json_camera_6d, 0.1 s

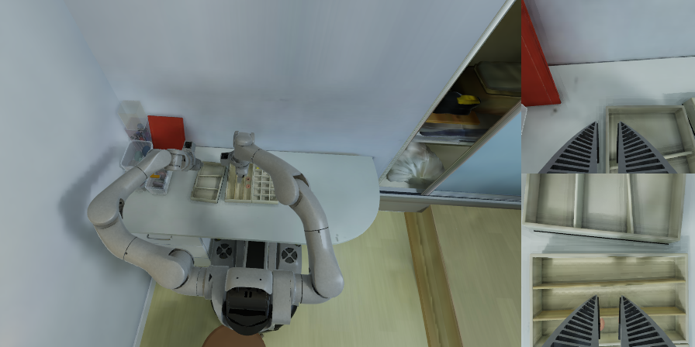R -106 28 1373, -11 48 87, 7 -87 49, 26. L -321 -48 1404, 6 2 100, 99 13 -6, 25. Camera 1220, 1 -55 -84
{"right": {"position": [-0.106, 0.028, 1.373], "rotation": [-0.992, -0.112, -0.061, 0.068, -0.868, 0.492], "gripper": 0.026}, "left": {"position": [-0.321, -0.048, 1.404], "rotation": [0.127, -0.992, 0.014, 0.990, 0.126, -0.064], "gripper": 0.025}}

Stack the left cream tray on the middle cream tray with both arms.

{"right": {"position": [-0.148, 0.050, 1.356], "rotation": [-0.978, -0.122, -0.169, 0.022, -0.867, 0.498], "gripper": 0.025}, "left": {"position": [-0.321, -0.048, 1.404], "rotation": [0.127, -0.992, 0.015, 0.990, 0.126, -0.065], "gripper": 0.026}}
